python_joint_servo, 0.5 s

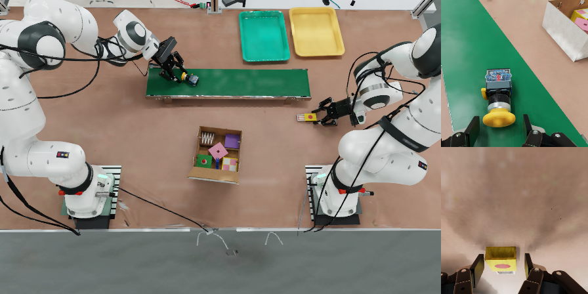R joints -26 16 7 -155 64 133 11, 305 -486 19, 0 70 -71, -100 0 0, 56. L joints -1 35 -25 -111 -43 132 126, 485 149 91, -31 -62 -72, -90 43 1, 58. Camera -224 -12 1124, 33 -2 -95, -1 -100 1
right.servo_j([-0.446, 0.282, 0.122, -2.713, 1.116, 2.330, 0.186])
right.gripper.move(0.056)
left.servo_j([-0.018, 0.606, -0.431, -1.945, -0.742, 2.309, 2.191])
left.gripper.move(0.058)

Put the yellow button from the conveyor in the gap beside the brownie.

right.servo_j([-0.447, 0.287, 0.121, -2.709, 1.122, 2.329, 0.179])
left.servo_j([-0.014, 0.619, -0.435, -1.931, -0.757, 2.303, 2.207])
